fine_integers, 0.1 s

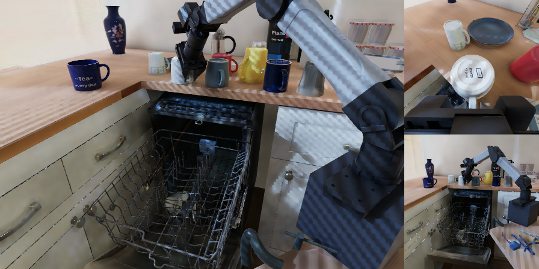R 626 -28 27, 69 -17 -70, -22 -98 2, 34. Camera -104 424 261, 72 -50 -47, -57 -82 0
62581,-2779,2681,27903,-3001,11639,3381

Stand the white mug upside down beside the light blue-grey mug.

62230,-2845,3293,28007,-3018,11367,3408
